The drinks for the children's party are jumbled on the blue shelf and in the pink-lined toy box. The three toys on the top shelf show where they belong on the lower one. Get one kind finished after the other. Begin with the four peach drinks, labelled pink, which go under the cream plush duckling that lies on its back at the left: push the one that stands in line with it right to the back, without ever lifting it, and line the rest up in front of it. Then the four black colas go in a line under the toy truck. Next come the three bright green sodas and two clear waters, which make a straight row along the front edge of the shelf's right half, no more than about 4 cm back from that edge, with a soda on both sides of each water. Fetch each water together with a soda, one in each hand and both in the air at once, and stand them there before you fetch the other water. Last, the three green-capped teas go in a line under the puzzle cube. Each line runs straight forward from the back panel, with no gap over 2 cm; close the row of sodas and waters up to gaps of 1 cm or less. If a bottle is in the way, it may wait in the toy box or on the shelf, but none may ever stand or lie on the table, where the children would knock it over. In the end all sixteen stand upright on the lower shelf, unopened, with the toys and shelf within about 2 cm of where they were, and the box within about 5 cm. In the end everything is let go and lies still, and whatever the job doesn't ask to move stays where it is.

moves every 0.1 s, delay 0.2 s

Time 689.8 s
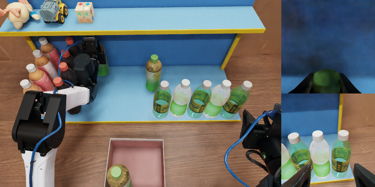C556 R577619316509526596600496491050 L450629409495494600600501506031

L503502498
L503503498
L503503498
L503506493
L503509488
L505510475
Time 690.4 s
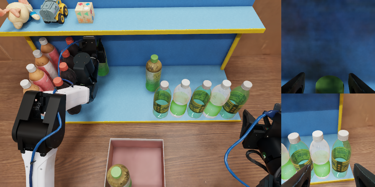C556 R577619316509526596600496491050 L450628409494492600600502506050

L507509465
L516505461498504500500
L527502462497507500500
L546500462495512500500
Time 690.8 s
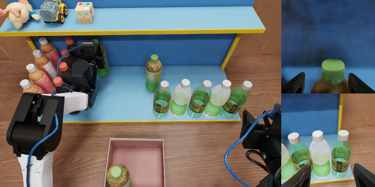C556 R577619316509526596600496491050 L449630400494493600600502506050

L558499461493515500500
L569497459491519500500
L576498458490523501500
L576498459490524501500
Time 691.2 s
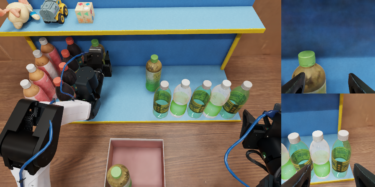C556 R577619316509526596600496491050 L465627389506499600600503494050

L574500460490524501500
L566502464490521501500
L559503467491520501500
L548501474493516501500
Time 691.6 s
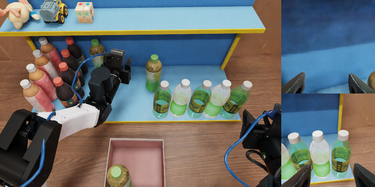C556 R577619316509526596600496491050 L489625378529509595596503471050

L541497479495514500500
L531493485498511499500
L524489489500508498500
L517491492500506498500
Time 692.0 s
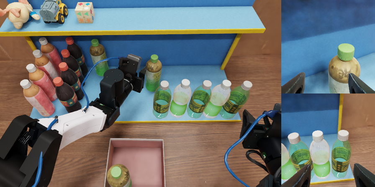C556 R577619316509526596600496491050 L501627372541517590591503458050

L513493494500504498500
L510493496500504498500
L510493496500503498500
L510493496500503498500
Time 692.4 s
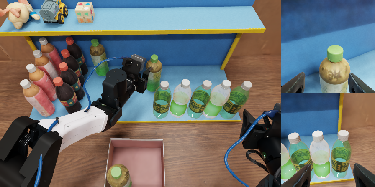C556 R577619316509526596600496491050 L503626371542517589590503457050

L509493496500503498500
L508494497500503498500
L505496498
L502499499
